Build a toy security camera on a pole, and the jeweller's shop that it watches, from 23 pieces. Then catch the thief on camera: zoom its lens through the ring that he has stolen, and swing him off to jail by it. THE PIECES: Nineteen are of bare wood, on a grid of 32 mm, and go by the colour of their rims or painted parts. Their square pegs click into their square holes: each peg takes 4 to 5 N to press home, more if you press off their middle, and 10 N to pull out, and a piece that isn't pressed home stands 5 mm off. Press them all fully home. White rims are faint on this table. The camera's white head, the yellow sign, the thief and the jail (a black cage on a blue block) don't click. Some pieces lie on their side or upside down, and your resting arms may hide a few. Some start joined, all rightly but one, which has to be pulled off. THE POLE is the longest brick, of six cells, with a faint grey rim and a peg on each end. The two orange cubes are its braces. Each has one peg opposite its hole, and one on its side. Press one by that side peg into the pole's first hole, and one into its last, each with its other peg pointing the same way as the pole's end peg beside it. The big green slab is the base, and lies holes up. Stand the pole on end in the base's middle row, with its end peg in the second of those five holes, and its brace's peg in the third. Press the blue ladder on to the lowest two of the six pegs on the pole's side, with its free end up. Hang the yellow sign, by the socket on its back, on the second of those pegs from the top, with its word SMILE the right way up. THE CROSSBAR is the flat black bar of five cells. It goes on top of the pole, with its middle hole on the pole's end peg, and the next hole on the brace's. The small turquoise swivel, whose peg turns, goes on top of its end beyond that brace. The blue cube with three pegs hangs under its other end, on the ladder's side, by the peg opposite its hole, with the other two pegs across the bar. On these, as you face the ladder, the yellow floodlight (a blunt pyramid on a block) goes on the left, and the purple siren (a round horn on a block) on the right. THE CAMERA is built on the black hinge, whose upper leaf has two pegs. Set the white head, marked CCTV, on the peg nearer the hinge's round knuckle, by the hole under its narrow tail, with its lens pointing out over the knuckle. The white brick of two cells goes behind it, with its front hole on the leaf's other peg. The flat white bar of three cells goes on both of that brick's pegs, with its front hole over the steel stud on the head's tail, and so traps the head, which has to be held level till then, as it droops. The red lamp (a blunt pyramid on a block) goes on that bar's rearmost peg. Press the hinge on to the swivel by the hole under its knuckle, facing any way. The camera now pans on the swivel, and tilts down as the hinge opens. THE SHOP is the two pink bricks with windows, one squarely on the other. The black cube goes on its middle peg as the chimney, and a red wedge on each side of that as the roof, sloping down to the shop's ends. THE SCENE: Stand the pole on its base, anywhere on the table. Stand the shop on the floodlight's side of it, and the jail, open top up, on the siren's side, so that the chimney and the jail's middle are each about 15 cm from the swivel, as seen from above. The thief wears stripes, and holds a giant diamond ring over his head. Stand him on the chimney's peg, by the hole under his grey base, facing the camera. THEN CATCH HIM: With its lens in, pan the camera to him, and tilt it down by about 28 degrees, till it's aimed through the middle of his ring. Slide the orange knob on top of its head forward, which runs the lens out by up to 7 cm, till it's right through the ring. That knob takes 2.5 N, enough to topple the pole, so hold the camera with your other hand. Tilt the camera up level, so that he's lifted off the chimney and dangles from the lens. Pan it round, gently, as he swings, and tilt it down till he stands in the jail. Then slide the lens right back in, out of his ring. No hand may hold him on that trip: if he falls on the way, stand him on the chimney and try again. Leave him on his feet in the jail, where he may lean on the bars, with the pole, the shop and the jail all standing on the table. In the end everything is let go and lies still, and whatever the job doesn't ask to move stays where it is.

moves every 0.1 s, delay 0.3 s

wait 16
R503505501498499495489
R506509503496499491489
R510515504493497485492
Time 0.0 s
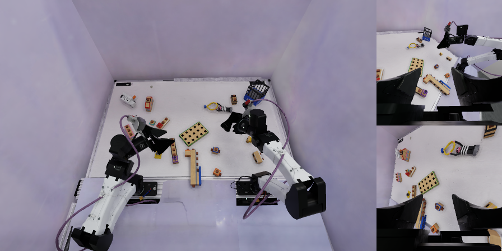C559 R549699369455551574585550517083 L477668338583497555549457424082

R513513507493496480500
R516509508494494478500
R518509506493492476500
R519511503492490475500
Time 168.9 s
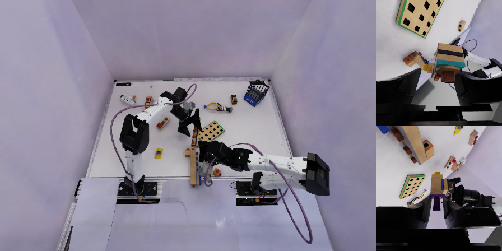C559 R512703342440565547427432500031 L507704359567570476572431499081

L486481504
L483480506
L482480506
L479479506502500500500
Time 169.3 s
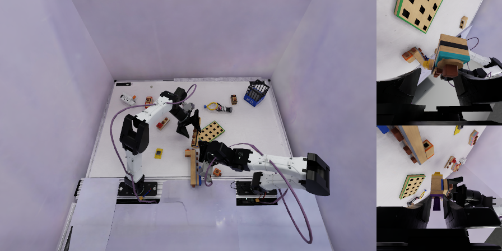C559 R512703342440565547427432500031 L505702357565571472574433501081

L476478507504501501500
R498500499499499500490 L474479510510502502500
R496500499498499500490 L471479512517503503500
R495500498 L473484510522504505500
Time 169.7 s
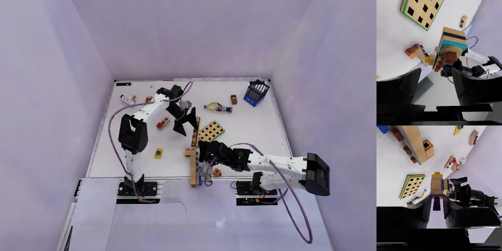C559 R512703342440565547427432500031 L501699358564571472574433502081

R495501497497499499490 L474485507526505506500
R497502497497499499490 L475487504527505507500
R499503497497499499490 L475493502527505507500
R501505496497499499490 L476498503526504509500
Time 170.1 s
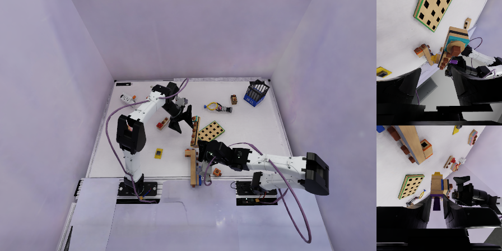C559 R511703342440565547427432500031 L495698361560577478577437494081

R502506495497499498490 L477500504525504509500
R502506496497499498490 L477498506526504509500
R502506496497499498490 L478496507526504509500
R502506495497499498490 L478496506526504509500
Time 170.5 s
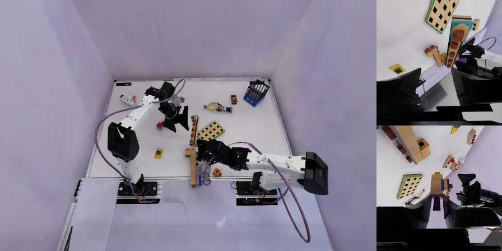C559 R510702342439564547427431500031 L488697360554584493581446479081

R502506495497499498490 L478495506525504510500
R502506496497499498490 L478495506524504509500
R502507496497499498490 L479495505523503509500
R502506495497499498490 L480495505521503508500
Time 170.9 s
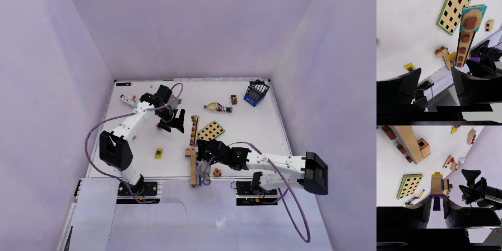C559 R510702342439564547427431500031 L481699359546589508585459467081

R502506495497499498490 L481494504520503508500
R502507496497499498490 L482493506519502507500
R502507495497499498490 L483494507519502507500
R502506495497499498490 L484494508518501507500
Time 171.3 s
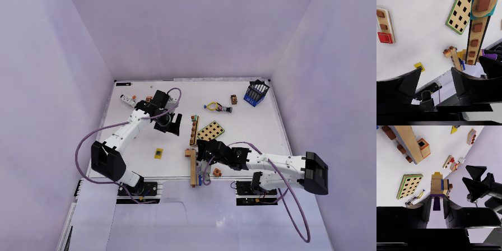C559 R510702342439564547427431500031 L475699357538590522587473459081

R502506496497499498490 L485493509517501506500
R502507495497499498490 L490492510514501504500
R502507495497499498490 L490492510513501504500
R502507495497499498490 L491492510513501504500
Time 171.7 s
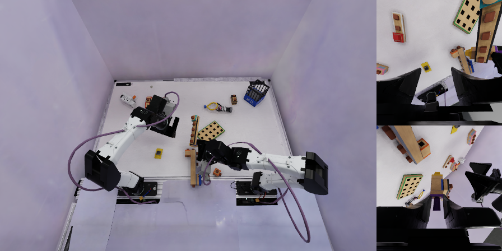C559 R510702342439564547427431500031 L470700356532589533588484456081

R502507495497499498490 L492493509511501503500
R502507495497499498490 L493492508511500503500
R502506496497499498490 L493491508511500503500
R502505496497499499490 L493492508511500503500
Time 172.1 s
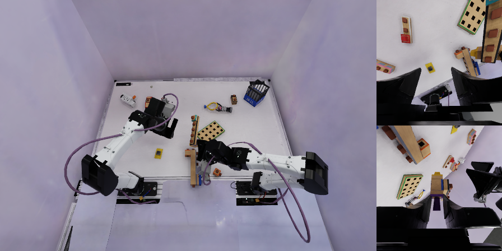C559 R510702342439564547427431500031 L467700357529587539589491454081

R501504497 L493492507510500503500
R500503498 L495491508509500502500
R500502498 L497492508508501501500
R501502499 L498492507507501500500
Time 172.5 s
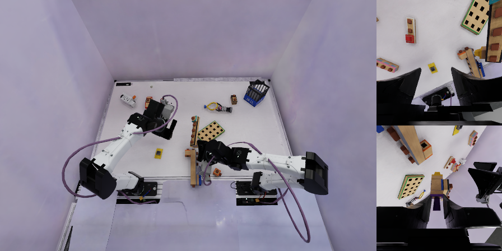C559 R510703342440566546426432501031 L466700357527586543589496454081

R501502499 L499492506506501500500
R501502499 L499492506506501500500
R501502499 L499491506506500500500
R501502499 L499491506506500500500
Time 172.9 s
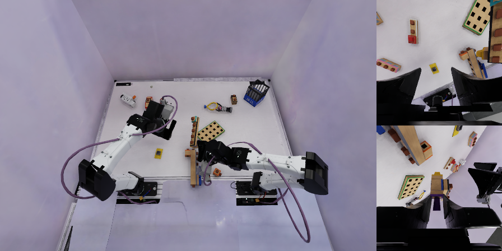C559 R510703342440566545426432500031 L465700358526585545589498454081

R501502499 L499492506505500500500
R501502499 L500492506505501500500
L500492506505501500500
L500492506505501500500
L500492506505501500500
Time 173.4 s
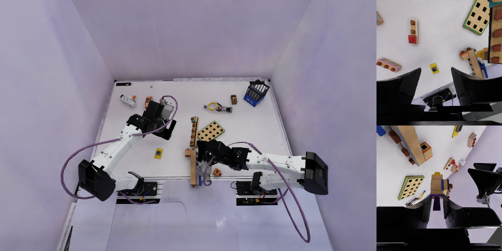C559 R510703341439566544427432501031 L465700358525585546589498454081

L500492506505501500500
L500492506505500499500
L500492505504500499500
L500494503503500499500
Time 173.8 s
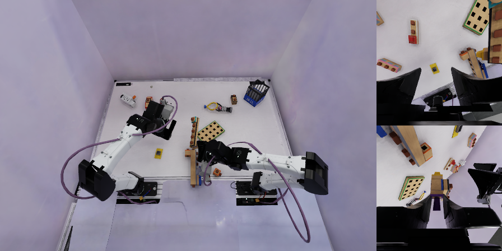C559 R510703341439566544427432501031 L465700358525585546589498454081

L500496503
L500497502
L499497502
L499497502
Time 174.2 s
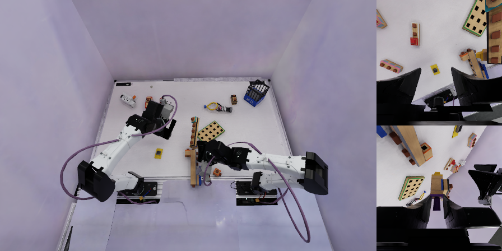C559 R510703341439566544427432501031 L465699358526584548588499453081

L499497502
L500497502
L500497502
L500497502
L499497502
L504497501497500498486
L509498500492500496486
L516497500486501493489
L521498498480501491500
L523499495475500489500
L522500492472499487500
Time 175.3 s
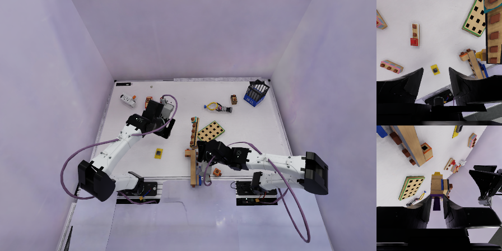C559 R510703341440566544427432501031 L466698359527584547588498453068

L522498490471498486500
L522497488470498486500
L523494488469497486500
L523493488469496485500
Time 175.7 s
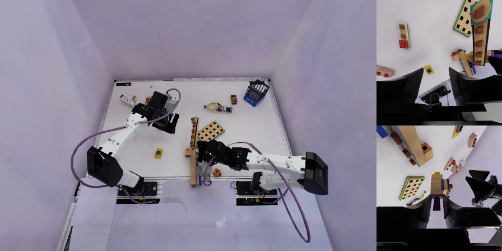C559 R510703341440566544427432501031 L472698361534589531586483453068

L521491489468495485500
L520490489468494485500
L519487490469494485500
L519486491469494485500
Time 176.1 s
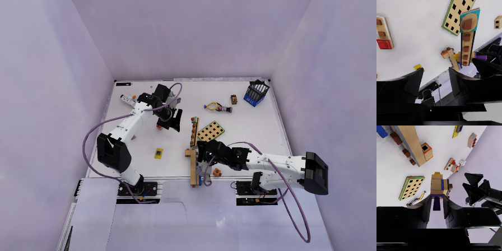C559 R510703341440566544427432501031 L479697362544589511584464460068

L517485492470493486500
L516485493471493487500
L514486494473493488500
L514486494474493488500
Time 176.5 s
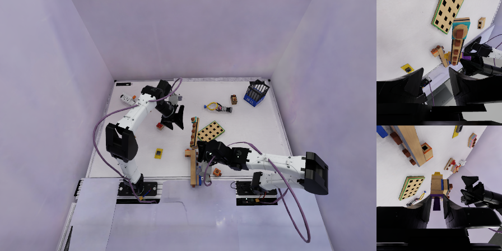C559 R510703341440566544427432501031 L484696362553584493580447473068

L516490494476493489500
L517494493479493490500
L515495493482494492500
L514497493486495494500
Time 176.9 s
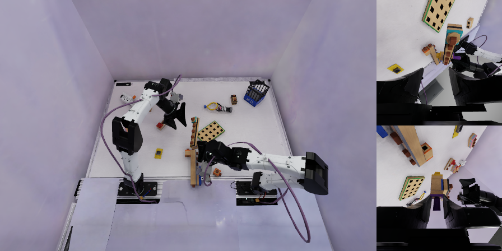C559 R510703341440566544427432501031 L488695363561577481577437487068

L514499492488497495500
L514502492489498496500
L513505491489498496500
L513507490489498496500
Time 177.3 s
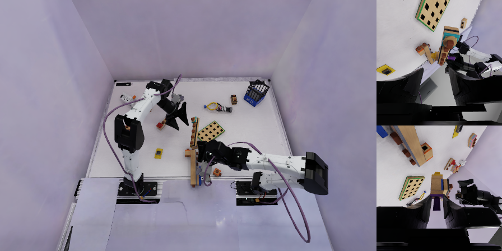C559 R510703341440566544427432501031 L491694363565573478574433496068

L512508489489498497500
L510505490490499497500
L509502491491499497500
L507501491491499497500
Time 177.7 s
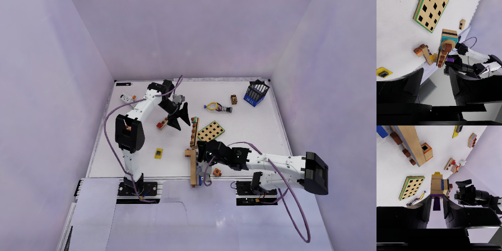C559 R510703341440566544427432501031 L493695363566572478573432497068

L505500491491499497500
L505500490490499497500
L504499490490499497500
L504499490490499497500
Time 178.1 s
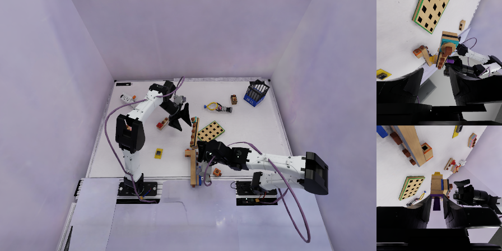C559 R510703341440566544427432501031 L494697363566572478573432498068

L504499490491499497500
L504499490491499497500
L504499490491499498500
L504498490491499497500
L504498490491499497500
L504498490491499497500
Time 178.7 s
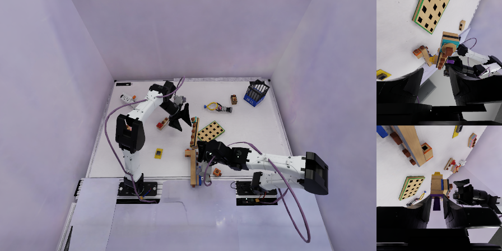C559 R510703341440566544427432501031 L494697363566571478573432498068

L504498490491499497500
L504498490491499497500
L504497490491499497500
L504497490491499497500
L504497490491500497500
L504497490491500497500
L504497490491500497500
L504497490491500497500
L504497490491500497500
L503498491491499498500
L502499493493499499500
